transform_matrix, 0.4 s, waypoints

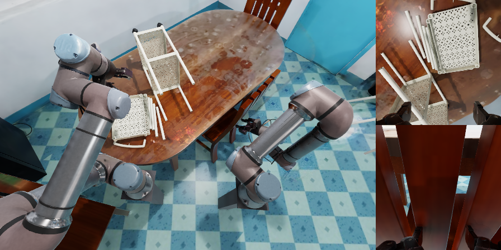R 497 -305 -118, 56 66 -50, 76 -65 0, 64. L 375 371 429, 49 -1 -87, -3 100 -2, 88. Camera -146 44 1021, 46 2 -89, 7 -100 2
right matrix: 0.326 0.764 0.557 0.497 0.383 -0.645 0.661 -0.305 0.864 -0.002 -0.503 -0.118; gripper: 0.064
left matrix: -0.872 -0.033 0.488 0.375 -0.041 0.999 -0.006 0.371 -0.488 -0.025 -0.873 0.429; gripper: 0.088

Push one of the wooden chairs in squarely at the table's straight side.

right matrix: 0.336 0.749 0.571 0.502 0.372 -0.662 0.651 -0.285 0.865 -0.006 -0.501 -0.116; gripper: 0.063
